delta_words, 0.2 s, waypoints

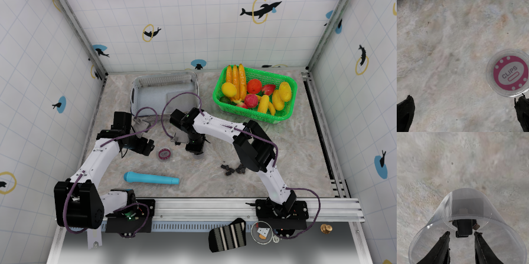R -55 915 425, 1 100 0, 22 0 98, 22. L -286 873 436, 17 91 36, 91 0 -42, 92. Camera 971, -5 87 49, 100 5 0

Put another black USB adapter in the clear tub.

R right 28 up 58 near 15 tipnear 1 cw 11 tipright 1 open 1 L right 0 open 1
